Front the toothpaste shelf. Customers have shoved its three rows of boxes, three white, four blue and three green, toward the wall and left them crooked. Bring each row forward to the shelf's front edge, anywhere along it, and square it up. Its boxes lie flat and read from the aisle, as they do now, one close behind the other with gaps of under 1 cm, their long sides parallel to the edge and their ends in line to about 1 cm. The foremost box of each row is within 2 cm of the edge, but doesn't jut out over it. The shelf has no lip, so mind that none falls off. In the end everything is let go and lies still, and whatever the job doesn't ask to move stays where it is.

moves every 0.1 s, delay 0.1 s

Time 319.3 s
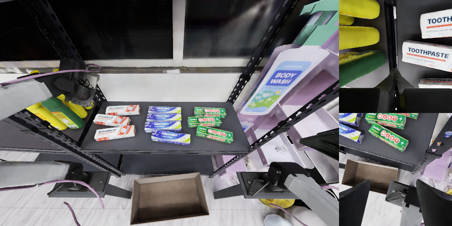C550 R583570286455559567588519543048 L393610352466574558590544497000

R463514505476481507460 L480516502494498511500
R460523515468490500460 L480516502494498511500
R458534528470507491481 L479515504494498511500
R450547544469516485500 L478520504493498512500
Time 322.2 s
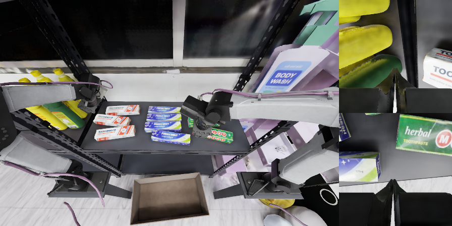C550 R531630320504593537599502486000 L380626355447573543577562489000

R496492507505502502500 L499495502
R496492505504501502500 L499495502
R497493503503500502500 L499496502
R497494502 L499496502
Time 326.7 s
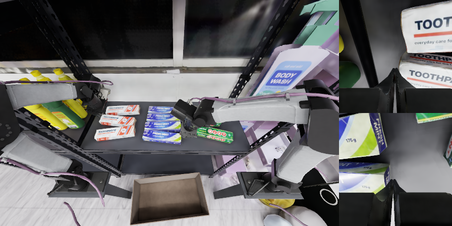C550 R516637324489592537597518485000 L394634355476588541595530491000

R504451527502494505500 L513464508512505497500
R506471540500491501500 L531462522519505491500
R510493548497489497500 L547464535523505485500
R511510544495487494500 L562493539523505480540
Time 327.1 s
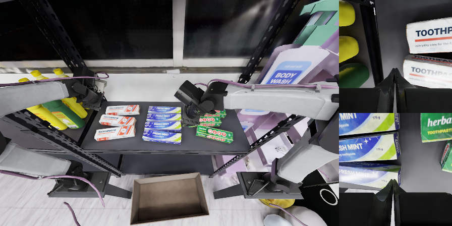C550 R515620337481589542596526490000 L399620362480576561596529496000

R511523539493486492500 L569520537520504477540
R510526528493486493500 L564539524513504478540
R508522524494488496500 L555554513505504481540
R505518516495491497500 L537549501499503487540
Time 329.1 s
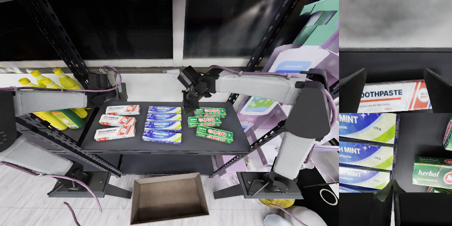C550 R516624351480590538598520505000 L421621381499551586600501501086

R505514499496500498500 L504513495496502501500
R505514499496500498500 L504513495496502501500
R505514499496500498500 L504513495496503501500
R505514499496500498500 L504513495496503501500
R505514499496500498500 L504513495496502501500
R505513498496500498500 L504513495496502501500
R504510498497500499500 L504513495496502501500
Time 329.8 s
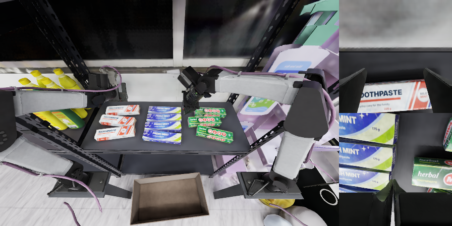C550 R517625352480591536598519505000 L422621381499551586600501501086

R503506497 L504513495496503501500
R503505497 L504513495496503501500
R503505497 L504513495496502501500
R503505497 L504513495497502501500
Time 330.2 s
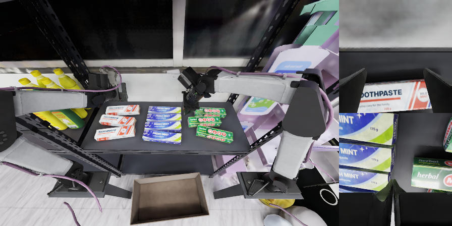C550 R517626351480591536598520505000 L422621381499551586600501501086

R503505497 L504513495497502501500
R502504498 L504513495496502501500
R501502499 L504514495496503501500
L504513495496503501500
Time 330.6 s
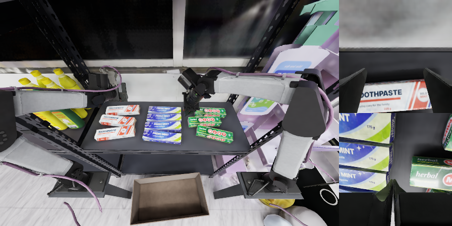C550 R517627351481592535598519505000 L422621381499551586600501501086

L504513495496502501500
L504513495497502501500
L504513495497502501500
L504513495496502501500
L504513495496503501500
R501510500498499498500 L505519498496504501500
R501520499497498496500 L506525502496504501500
R501532499495498494500 L504536506495504501500
R501539499494498493500 L502543507494504502500
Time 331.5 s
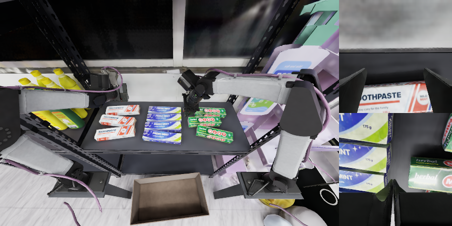C550 R518632351483593532599516505000 L423624383500551586600501500086

R505536500496499492500 L501544503493504502500
R507529501498500492500 L500541500492503502500
R515517501500500489500 L499533493491502501500
R523511502501501486500 L499528488489501500500
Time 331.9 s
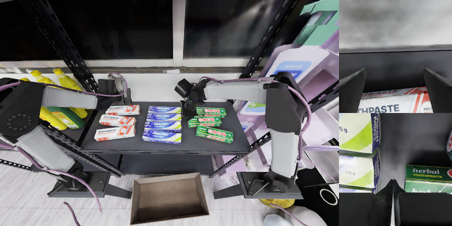C550 R520642350490596527599509506000 L424636384501557582600502497086

R529506502503501484500 L499517481487501500500
R532503504504501483500 L499514473483501500500
R532501504504500482500 L502516462477503501500
R533501504504500482500 L505519455473505502500
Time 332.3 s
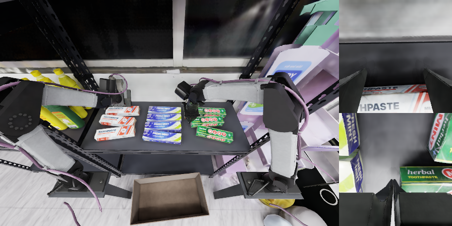C550 R527643349503596528600495505000 L423637379500568574600501499086

R528500505504500484500 L504525450468504502500
R526500505504500485500 L504531444464503502500
R520500505504500488500 L505527445465502500500
R516500505503500490500 L506524448467503500500
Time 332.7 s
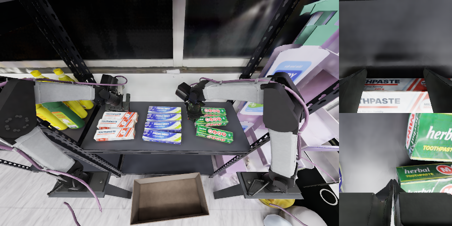C550 R532643350513594531599485506000 L422640365499588548600503498086

R507501502501500495500 L506520455473503499500
R499502501500500500500 L506517460479502499500
R492488502502501505500 L506514468484502499500
R487475502504502510500 L506512472487502499500
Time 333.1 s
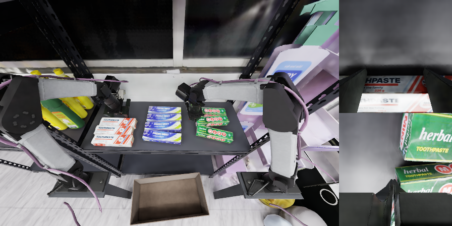C550 R533643350514594531598483506000 L423642355499596529600503496086

R495460507508501510500 L506510478489501499500
R505445512513501510500 L505510481491501499500
R522440525520501508500 L505510483492501499500
R534443536526500506500 L505510485492501499500
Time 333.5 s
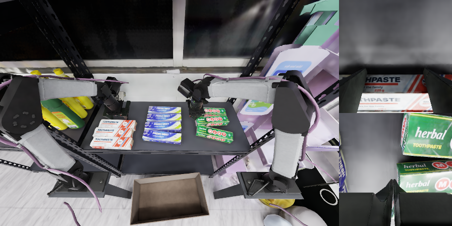C550 R533633354504592540600494504000 L423642353498597526600503496086

R551462545530501502540 L506510485492501499500
R561479549532501499540 L506510486493501498500
R562493540527502495540 L502501499499500499500
R557501530522501492540 L499493511505499500500
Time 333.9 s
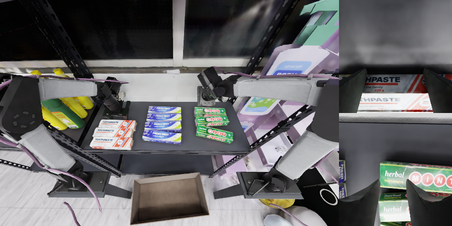C550 R548625372498572569600503500045 L423642353498597525600503496086

R537499516514500493540 L499493509504499500500
R523495506508499494522 L500493508503499499500
R506489503505499497506 L500494506
R497485503504499500500 L501494506
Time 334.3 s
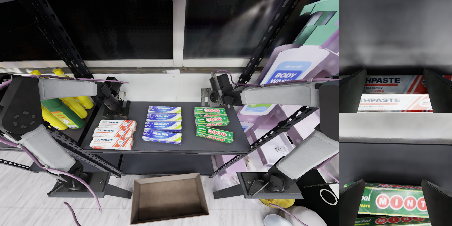C550 R557629376501565576600498501086 L423642353499597526600502496086

R496485503504500501500 L501494506
R496484503504500501500 L501494506
R496485503504500501500 L501494506
R496485503504500501500 L501494506
R497485503504500501500 L501494506
R497485503504500501500 L500495505
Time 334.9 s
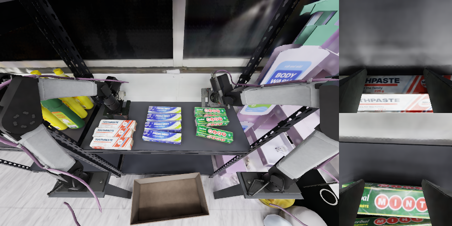C550 R557629376501565576600498501086 L423642354499596527600502496086

R496485503504500501500 L500497502
R496485503504500501500 L499498501
R497485503504500501500 L499498501
R497485504504500501500 L499498501
R497485503504500502500 L499498501
R496485503504500502500 L499498501
R496485503504500502500 L499498501
R496485503504500502500
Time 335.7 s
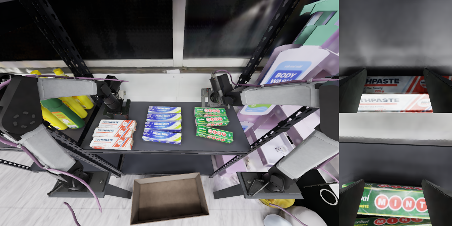C550 R557629376501565576600497502086 L423641355499596528600502497086

R496485503504500501500
R496485502504500501500
R496485502504500501500
R498495508504500501500 L500498504502500501500
R501504513504501500500 L499498508504500501500
R500514515502500500500 L498489510508501501500
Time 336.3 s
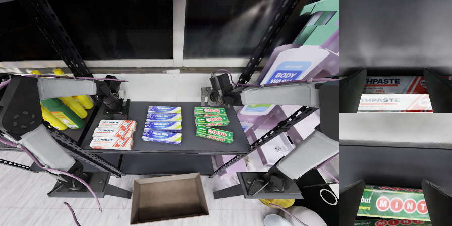C550 R555627379499562579600500502086 L423641356499596529600502497086

R500526514500500499500 L497480510511501501500
R499527506497500500500 L495465503513501503500
R499525497494500501500 L492456496513502504500
R493510488492499502500 L474459481507500511500
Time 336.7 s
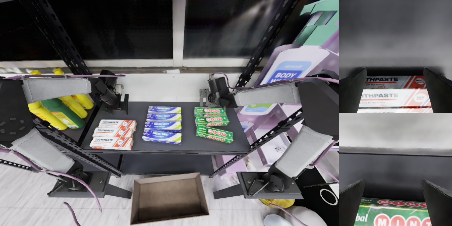C550 R556636381500563577600499502086 L423629359501590543600501497086

R488498481491498503500 L457466471502499516500
R487497473485498503500 L455482471498499518460
R487500465480497503500 L456493476497499518460
R486506460476497503500 L460503474495500518460
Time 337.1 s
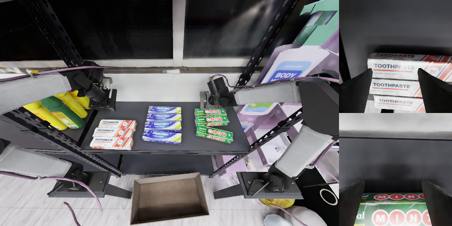C550 R557639374502575566600497501086 L412617351489588546599512500048

R485513455472498503500 L461508471493500518460
R483511454472498504500 L462511471493500517461
R482509457474498504500 L463513473493500517482
R481506463479498504500 L463516472493500517500
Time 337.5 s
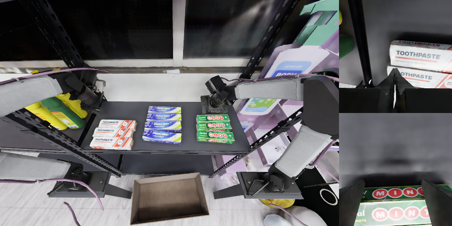C550 R558642361504591541600495501086 L403617344477588542597525501000

R482504467483498505500 L464516472493500516500
R483502474488498505500 L468517475493501515500
R484501478490499504500 L472517479494501513500
R485500482493499503500 L475518480494501512500
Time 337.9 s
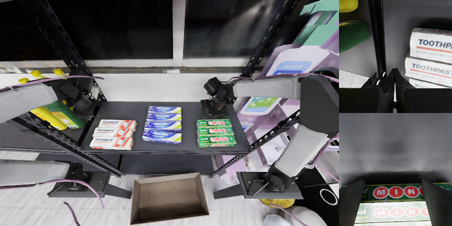C550 R558643353503596528600497502086 L394620337467586539593535500000

R486499486495499503500 L476519479493501512500
R487499490496499503500 L481515483494501510500
R488499490496499503500 L486512487494501508500
R487499491496499503500 L489510490496501507500
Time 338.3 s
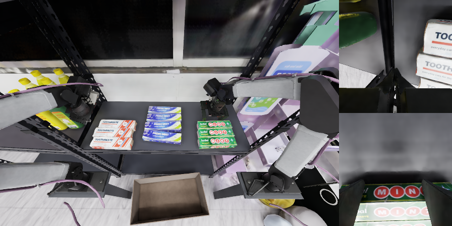C550 R557643352502596526600497502086 L390623333462585537591541499000

R487499491496499502500 L491510491496500506500
R492497498499500502500 L494511492495500504500
R496495505502501501500 L497510495495500503500
R496495505 L497510495495501503500
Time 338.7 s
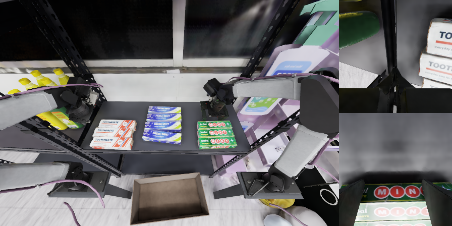C550 R557644352502597526600497502086 L389623333461584537591543499000

R496495503 L497510495495501503500
R495496502 L497510495495501503500
R495496502 L497510495495501503500
R495495502 L497510495495501503500
R494495502 L497510495495500503500
R494495502 L497509495496500503500
R494495502 L498507495497500502500
R495495502 L498506495497500502500
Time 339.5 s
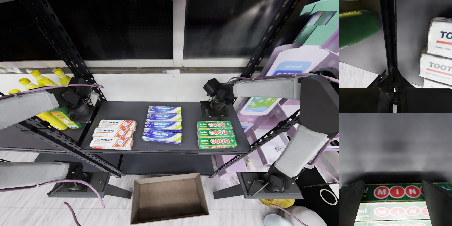C550 R557644352502597526600497502086 L389624333460585535590543498000

R495495502 L498506495497500502500
R495496502 L498506495497501502500
R495495503 L498506495497501502500
R495495503 L498506495497500502500
R496495503 L498506495
R496495503 L498506495
R495496502 L498506495497500502500
R495495502 L498506495497500502500
R496495503 L499506496
R496495503 L499504497
R495495503 L500502499
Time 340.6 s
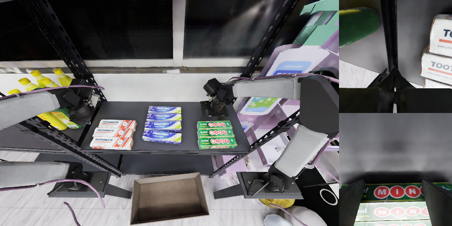C550 R557644352502597526600497502086 L388625332459585533589545497000

R495495502
R495495503
R497497500500502501500 L499509499497498500500
R498500498499503501500 L499517499494496501500
R498500496498505501500 L499529498490494502500
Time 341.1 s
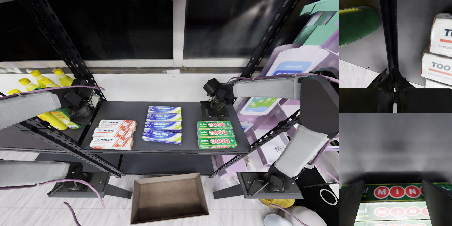C550 R557644352502597526600497502086 L388628332458586529589545496000

R498501494498506501500 L499535497488492502500
R498501495498505501500 L503535496489492499500
R498500495498504501500 L507530496492493497500
R499495502502503501500 L513515500499495492500
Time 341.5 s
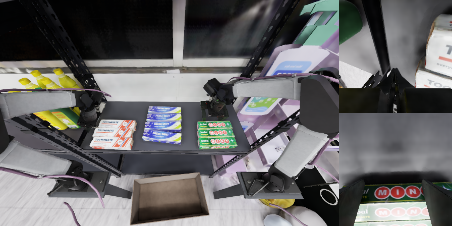C550 R557644352503597526600497499086 L388639330455588514589546494000

R499490510506501500500 L519505503504497488500
R498478512511501500500 L524500502504498484500
R496465515515500500500 L527499500504499482500
R493446509518501501500 L528497500504500482500
